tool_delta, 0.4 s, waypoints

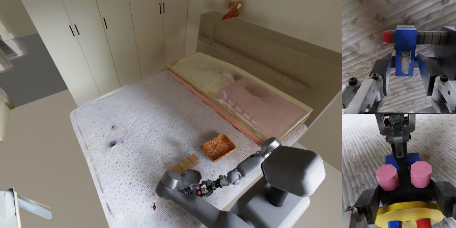R 207 1417 517, -85 50 -15, -18 -1 98, 64. L 140 1428 503, -3 100 0, 99 3 17, 34. Camera 1495, 0 73 69, 100 0 0

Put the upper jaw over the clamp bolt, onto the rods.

R499500500499499500480 L500480462499501500501
